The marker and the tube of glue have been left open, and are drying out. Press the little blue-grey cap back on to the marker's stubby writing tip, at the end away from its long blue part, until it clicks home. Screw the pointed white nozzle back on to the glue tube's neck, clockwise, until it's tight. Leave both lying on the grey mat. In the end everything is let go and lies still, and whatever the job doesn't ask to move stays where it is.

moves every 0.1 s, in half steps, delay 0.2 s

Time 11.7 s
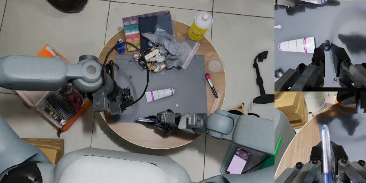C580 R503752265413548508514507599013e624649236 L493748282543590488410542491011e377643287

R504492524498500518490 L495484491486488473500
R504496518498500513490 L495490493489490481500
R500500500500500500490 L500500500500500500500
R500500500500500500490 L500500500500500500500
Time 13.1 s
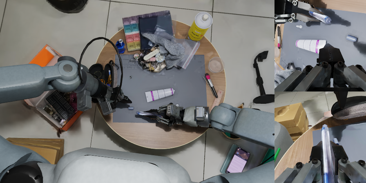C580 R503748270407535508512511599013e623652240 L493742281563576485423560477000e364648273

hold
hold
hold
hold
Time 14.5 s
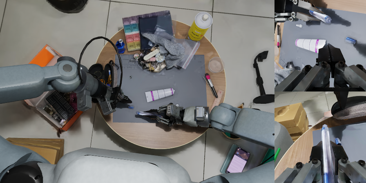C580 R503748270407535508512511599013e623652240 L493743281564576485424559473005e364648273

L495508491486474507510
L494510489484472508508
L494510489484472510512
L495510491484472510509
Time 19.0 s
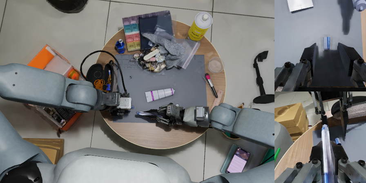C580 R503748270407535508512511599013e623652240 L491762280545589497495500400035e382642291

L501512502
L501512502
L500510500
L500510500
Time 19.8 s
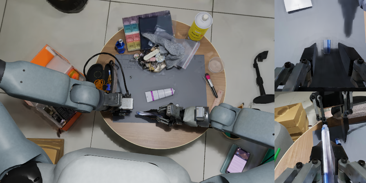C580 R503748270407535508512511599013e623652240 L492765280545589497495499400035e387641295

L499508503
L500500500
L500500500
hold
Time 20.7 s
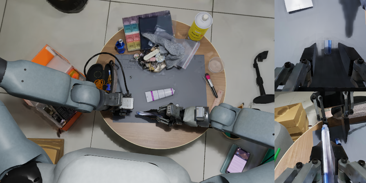C580 R503748270407535508512511599013e623652240 L493765280545589497495499400035e388640295

L494500500500500500467
L498498501502500499472
L500500500500500500484
L499500496500500500490
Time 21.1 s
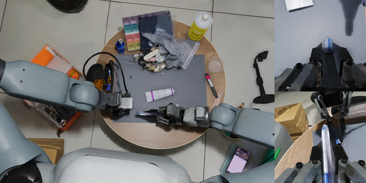C580 R503748270407535508512511599013e623652240 L492765280545589497495500400014e387640295

L499500498500500500490
L501500497500500500489
R501500502501500497490 L499488498
R503500503 L500476500
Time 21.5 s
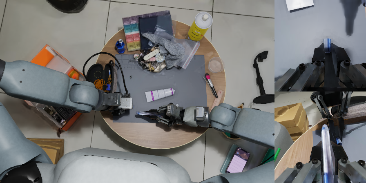C580 R503748270407535508512511599013e623651240 L492765280545589498495500400011e387640295

R505498507503502497490 L503468501497500499490
R504500505 L503472501
R504500505506502494490 L501474504491502503490e511466500
R504500505507502491490 L503474501483502506490e521458505
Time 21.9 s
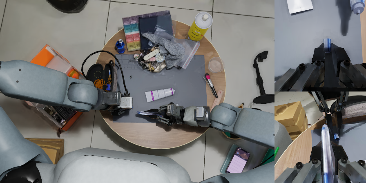C580 R504748271407536509513509599013e623651239 L492761280545589496495498400011e386637293

R502496506508502493490 L502476516485502505490
R501498504505502496490 L501486515492500503490
R504500505504502494490 L501488515491500505490
R504500505507502491490 L502486506481502507490e532468512
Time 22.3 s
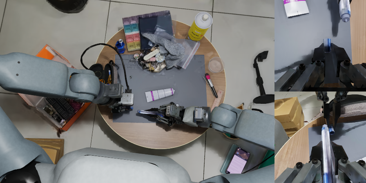C580 R504749272409540511514504599013e624650237 L492757279542589486494487401012e388631294

R503496508509504490490 L503482516481502507490e538464512
R501496504504502494490 L500492519493500505490
R501498504504502494490 L499492515489500506490
R503500508507502491490 L499490504481502507490
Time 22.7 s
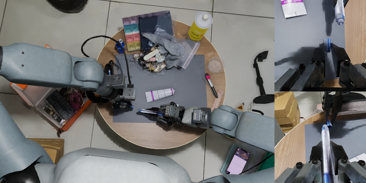C580 R505749273412545515516498599013e625649234 L492754279539589475493475403012e393626295

R503498508508502493490 L504488518483500506490
R500496506505502496490 L503494514491500503490e536476511
R502500506506502494490 L502494512489500504490e544474512
R503500508507502491490 L496494508481502507490
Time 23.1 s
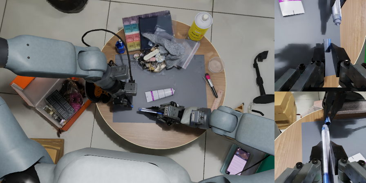C580 R505749274414548518517493598013e625648232 L492752279535586464493464407012e397624297

R503498509507502491490 L499494515481502507490
R502498506504502494490 L501500515489500506490
R502498506507502495490 L504498511489500506490e538490512
R503500508508502493490 L504494505483500506490e547490513
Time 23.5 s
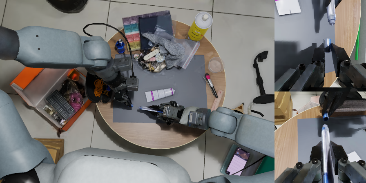C580 R506749275417552521517488598013e626647230 L492750280531583453493452412012e405622300

R503498509507504491490 L500496513483500506490
R501496508506502494490 L498500513489500504490
R500496506 L501502508491500503490
R503500509503502497490 L502500506491500503490e537494508
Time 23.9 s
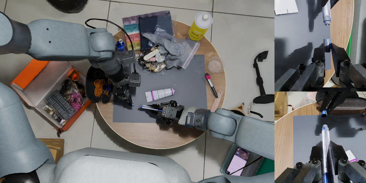C580 R506749277420554525518483597013e626647229 L492749280528578443495443418012e412621302

R504500511504502494490 L501498508491500503490e541492507
R501498510504500494490 L498498511493502505490
R501496508 L500500511
R499498504 L502502506
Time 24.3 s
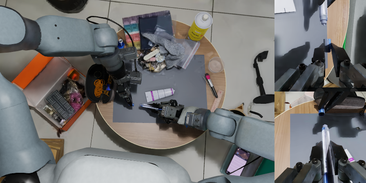C580 R507749278422556527518480596013e626647229 L492748280525574437495436423012e418621304

hold
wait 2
L506504504
L509504507
L515504505
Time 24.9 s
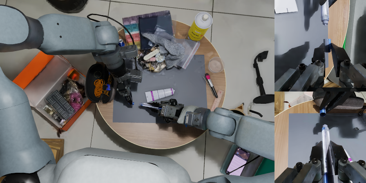C580 R507749279422557527518479596013e626646229 L493748281525574437496436423012e419621304

L517502500
L516502498
L516502498
L516504498
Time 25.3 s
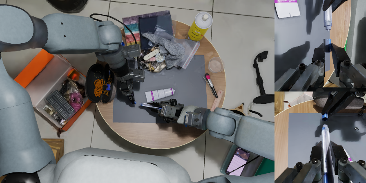C580 R507749279422557527518479596013e626646229 L495749282525573437496436424012e421622305

L516504498
L515504499
L514504497
L510502499
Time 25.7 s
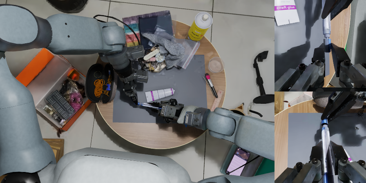C580 R507749279422557527518479596013e626646229 L498749281525573437496436424012e423623305

R494498502 L508502499
R490496501 L512502498
R488494502 L516502497
R487492500 L516498497
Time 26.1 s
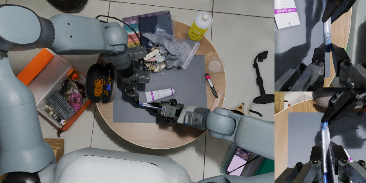C580 R507750279423557527518479596013e626646230 L499750281524574437496436423012e425624306

R484488502 L518496496
R482488502 L520496495
R479486501 L523496494
R477482500 L527494493
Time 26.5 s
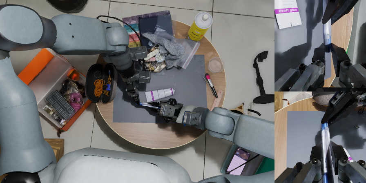C580 R507751279424558527518479596013e626646231 L500751281523574437497436423011e426624306

R500500500500500500490 L500500500500500500490
R500500500 L500500500
hold
hold
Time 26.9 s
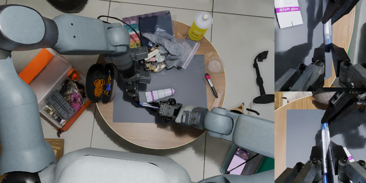C580 R507751279424559527518480596013e625647232 L500752281522575438498436423011e426624306

hold
R502498499 L500498500
R504500499 L496498501
R504500499 L496498501
L496500501
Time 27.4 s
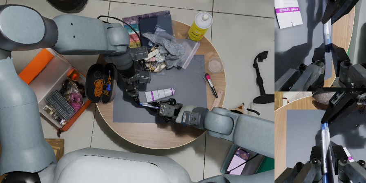C580 R507751279424559527518479596013e625647232 L500752281523575437497436423011e426624306

L496500501
L496502501
R504502499 L496502501
R504502499 L496502499
L496502499
L496502501
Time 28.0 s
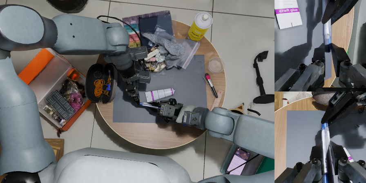C580 R507751279424558527518479596013e626647231 L500751281523574437497436423011e426624306

L496502501
L496502501
R503504501 L496504501501500502519
R503506501 L496506501501500502519
R503512501 L498510501501500502516
R499514498 L506508498499500498505
R497514492495500498490 L503496503501498497500
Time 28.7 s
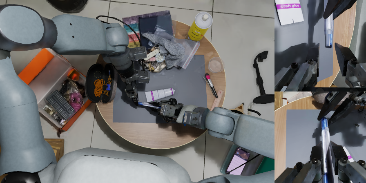C580 R507751280424559527518479596013e625647232 L498752282522575438498437423026e426624306

R495514487490500495490 L501484510503496497500
R495510487490500497490 L501478510505496496500
R493508487490498495490 L504482505508496493500
R495512487487498494490 L507484502511494490500
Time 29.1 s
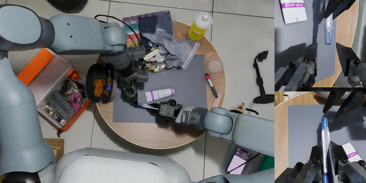C580 R507754278425561525519483597013e625647234 L498752283524576440499439421029e424623306

R492508490487498494490 L506484498511492490500
R495506493490498497490 L504486494506494494500
R494506496493498498490 L506486494504496494500e490480489
R499510496492498496490 L508488497508496493500e490478489
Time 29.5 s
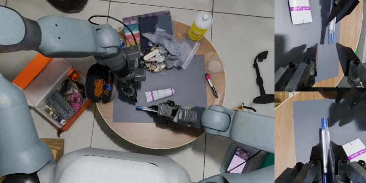C580 R507757275428566519517491598013e624646238 L497750285530580448499446416029e418620303

R499512496492498494490 L504488499509496495500
R499510496492500494490 L502488495506496494500
R497508497492498496490 L505488496506496494500
R497506497 L505490496503498497500
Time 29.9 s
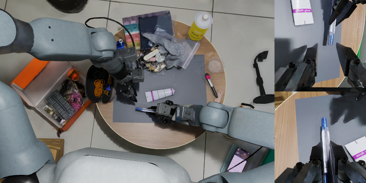C580 R506759274429569514517497599013e622646241 L497749286534582454500451413029e415616301

R501506502 L507490495501498497500
R500508500 L508492497501498497500
R497510499 L507492495502498495500
R497510499 L508492497
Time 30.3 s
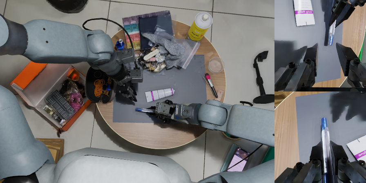C580 R506760274430570512516499599013e622646243 L497748286536583457501454411029e412615300

R497510499 L505492496
R497510499 L506492498501500497500
R497510499 L506490498503498497500
R497510499 L505492496
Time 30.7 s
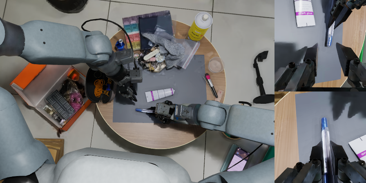C580 R506762274430570512516499599013e621647245 L497747287538583459501455411029e411615299

R497506499 L504492494
L505494496
L508494497
L507496495
